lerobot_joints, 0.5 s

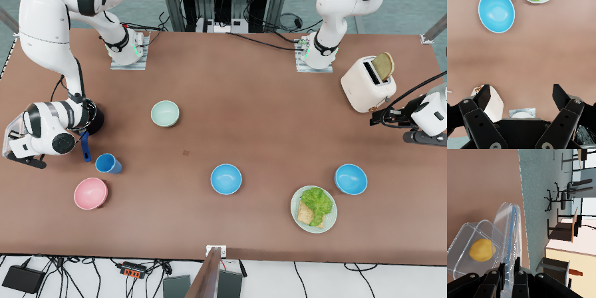R joints 31 36 -42 -109 -46 119 38, 562 -795 182, -19 -86 -46, -11 -45 89, 13. L joints 6 9 -4 -88 -3 88 5, 565 525 399, -17 -6 -98, -5 -100 7, 89. Camera 868 35 1036, -32 -1 -95, -2 100 0
{"right_j1.pos": 30.8, "right_j2.pos": 35.6, "right_j3.pos": -41.6, "right_j4.pos": -109.4, "right_j5.pos": -45.9, "right_j6.pos": 119.5, "right_j7.pos": 37.7, "right_grip.pos": 15, "left_j1.pos": 5.6, "left_j2.pos": 9.4, "left_j3.pos": -3.5, "left_j4.pos": -88.5, "left_j5.pos": -3.2, "left_j6.pos": 88.0, "left_j7.pos": 5.2, "left_grip.pos": 100}

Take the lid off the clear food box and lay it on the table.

{"right_j1.pos": 31.4, "right_j2.pos": 34.6, "right_j3.pos": -42.0, "right_j4.pos": -108.6, "right_j5.pos": -47.2, "right_j6.pos": 116.8, "right_j7.pos": 35.5, "right_grip.pos": 0, "left_j1.pos": 5.6, "left_j2.pos": 9.4, "left_j3.pos": -3.5, "left_j4.pos": -88.5, "left_j5.pos": -3.2, "left_j6.pos": 88.0, "left_j7.pos": 5.2, "left_grip.pos": 100}
